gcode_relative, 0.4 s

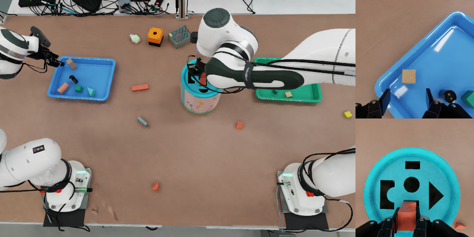R 395 -84 242, 12 0 -99, 2 -100 0, 29. L 581 655 101, 27 -32 -91, -76 -65 0, 63. Camera -98 3 1024, 36 2 -93, 1 -100 -2

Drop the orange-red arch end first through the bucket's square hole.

T1 G91 G1 X0.0 Y0.0 Z0.0 A0.0 B0.0 C0.0 S0.0
T2 G91 G1 X-0.5 Y0.1 Z-0.2 A0.0 B0.0 C0.0 S62.1
